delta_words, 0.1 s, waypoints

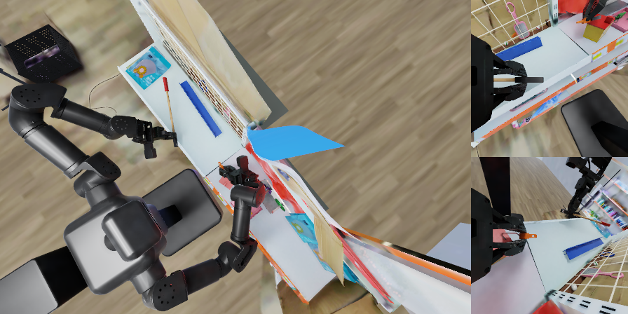R -72 1106 65, -62 71 34, 78 50 38, 17. L -346 1107 243, 37 93 8, -92 38 -11, 16. Camera 1194, 0 99 12, 100 0 0

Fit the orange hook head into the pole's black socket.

R right 1 down 1 close 17 L right 25 near 10 tipaway 1 ccw 1 tipright 5 close 16
